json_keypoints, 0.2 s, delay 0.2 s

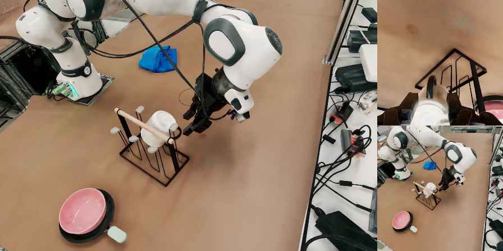R 597 -144 139, -60 -24 -77, 42 -91 -4, 42. Camera 878 -593 739, -34 56 -75, 91 41 -11
{"arm": {"points": [668.8, -115.4, 231.4, 584.2, -116.1, 140.8, 610.2, -172.3, 138.2]}}

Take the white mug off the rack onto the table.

{"arm": {"points": [662.7, -105.9, 215.0, 576.3, -113.6, 126.5, 602.6, -169.7, 127.4]}}
